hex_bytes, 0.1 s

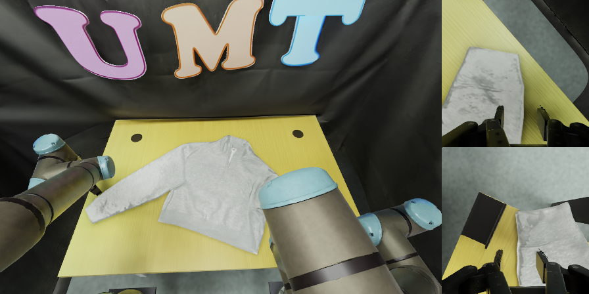R 517 828 192, 0 100 0, -89 0 -45, 44. L -535 828 405, 1 100 0, -76 0 65, 44. Camera 901, 1 79 61, 100 -1 0

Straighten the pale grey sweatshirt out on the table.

8007FF8098008008007F27FF8058038008008007EB
